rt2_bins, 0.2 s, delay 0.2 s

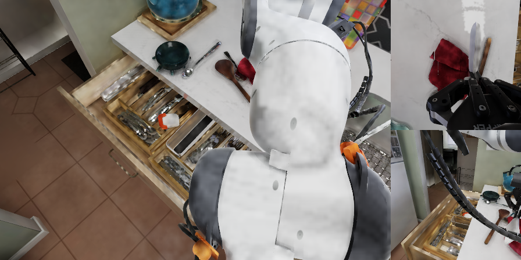R 506 -489 368, 0 1 -100, -13 99 1, 8. Camera 167 -13 952, 43 -24 -87, -51 -86 -2

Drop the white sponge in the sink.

0 128 128 128 128 128 128 254
